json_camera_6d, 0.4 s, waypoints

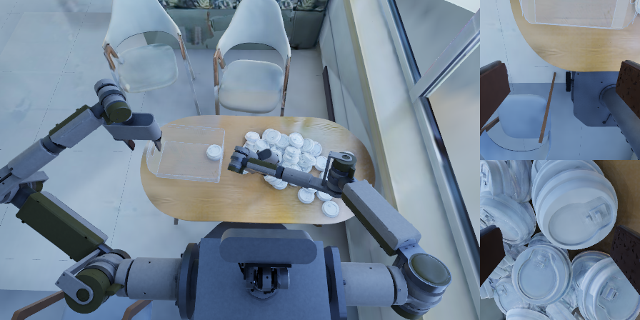R 144 40 1289, 47 26 84, -85 40 35, 84. L -321 -48 922, 0 41 91, 100 3 -1, 84. Camera 1268, -1 -43 -90
{"right": {"position": [0.144, 0.040, 1.289], "rotation": [0.247, 0.878, -0.411, -0.848, 0.400, 0.346], "gripper": 0.084}, "left": {"position": [-0.321, -0.048, 0.922], "rotation": [0.035, -0.910, 0.412, 0.999, 0.032, -0.014], "gripper": 0.084}}

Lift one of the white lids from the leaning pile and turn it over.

{"right": {"position": [0.132, 0.053, 1.294], "rotation": [0.177, 0.910, -0.376, -0.864, 0.326, 0.382], "gripper": 0.084}, "left": {"position": [-0.321, -0.047, 0.922], "rotation": [0.036, -0.910, 0.413, 0.999, 0.032, -0.015], "gripper": 0.084}}
